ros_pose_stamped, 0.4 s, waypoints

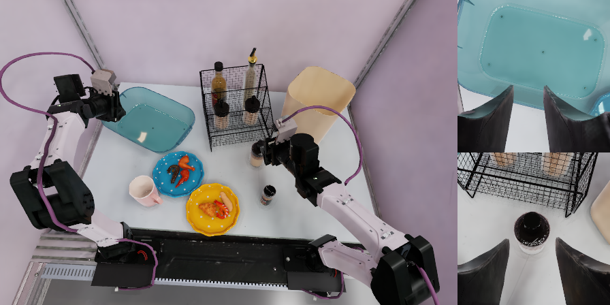R 327 -141 185, 83 41 -37, 45 -89 1, 48. L 431 386 206, 78 -20 -59, -24 -97 1, 31. Camera -114 -8 864, 51 0 -86, 4 -100 2
right_pose: {position: {x: 0.3274, y: -0.1410, z: 0.1854}, orientation: {x: -0.805, y: -0.194, z: -0.547, w: 0.124}}
right_gripper: {position: 0.0482}
left_pose: {position: {x: 0.4312, y: 0.3855, z: 0.2063}, orientation: {x: 0.884, y: -0.108, z: 0.450, w: 0.059}}
left_gripper: {position: 0.0305}

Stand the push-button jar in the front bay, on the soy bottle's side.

right_pose: {position: {x: 0.3741, y: -0.1183, z: 0.1353}, orientation: {x: -0.814, y: -0.191, z: -0.535, w: 0.124}}
right_gripper: {position: 0.0495}
left_pose: {position: {x: 0.4312, y: 0.3855, z: 0.2063}, orientation: {x: 0.885, y: -0.107, z: 0.450, w: 0.059}}
left_gripper: {position: 0.0294}
